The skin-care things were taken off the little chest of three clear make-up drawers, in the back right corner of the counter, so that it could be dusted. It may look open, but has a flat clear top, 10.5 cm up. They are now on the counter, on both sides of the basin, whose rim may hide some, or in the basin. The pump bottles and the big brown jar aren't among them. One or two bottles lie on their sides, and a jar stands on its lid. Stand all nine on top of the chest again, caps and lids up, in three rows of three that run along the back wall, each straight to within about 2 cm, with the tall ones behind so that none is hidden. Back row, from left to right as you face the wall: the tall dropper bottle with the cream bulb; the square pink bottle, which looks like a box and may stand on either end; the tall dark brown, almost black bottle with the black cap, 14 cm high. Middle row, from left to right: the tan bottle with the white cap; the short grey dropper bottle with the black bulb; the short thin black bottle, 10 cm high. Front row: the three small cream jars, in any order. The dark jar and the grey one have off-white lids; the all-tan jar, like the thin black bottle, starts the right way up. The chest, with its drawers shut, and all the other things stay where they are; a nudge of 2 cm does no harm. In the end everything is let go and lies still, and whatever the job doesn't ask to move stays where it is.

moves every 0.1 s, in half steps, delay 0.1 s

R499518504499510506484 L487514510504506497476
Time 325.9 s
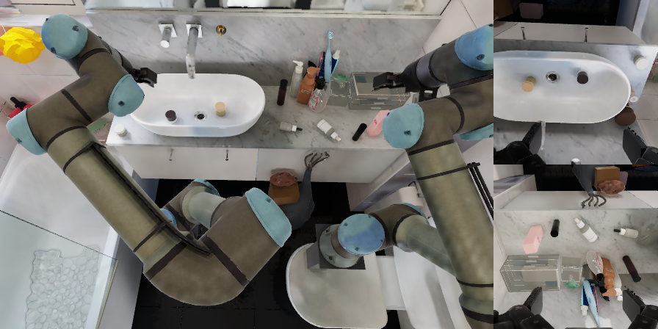C562 R605645388499586550400497503087 L421648396502587549400500503087

R497534510495520511484 L476526519507512493476
R495570521491542523485 L451554539516524486478
R493590527488556532500 L434572551522532481495
R492610531485570542500 L419592561525538478500
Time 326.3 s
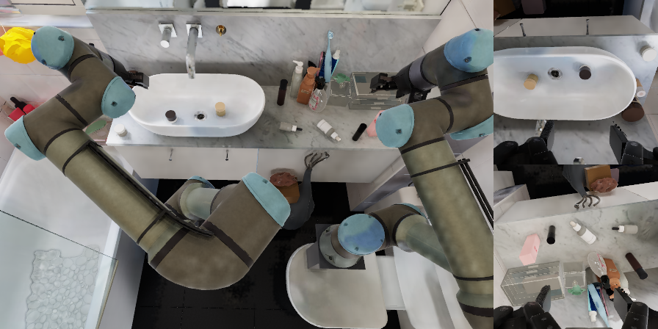C562 R605656392499588547404486526072 L414656402515582555402507516064

R492610533486574544500 L416596564525540477500
R492610531484580546500 L416600566525542478500
R492606531484582546500 L416600568525542478500
R492602529482582549500 L420602567526542480500
